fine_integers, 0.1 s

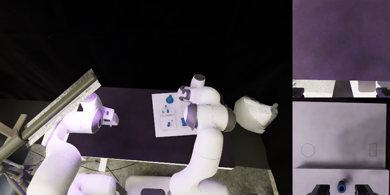R 652 -358 61, 0 -1 -100, 10 -100 2, 29. L 328 243 305, 0 1 -100, -5 -100 -1, 78. Camera -102 -42 1215, 56 3 -83, 2 -100 -3
65218,-35787,6096,31228,1524,33,2863,32786,24339,30452,-31287,762,-18,7800

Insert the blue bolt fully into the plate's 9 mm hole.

64511,-35763,5905,31353,1342,36,2931,32788,24339,30453,-31287,763,-19,7800
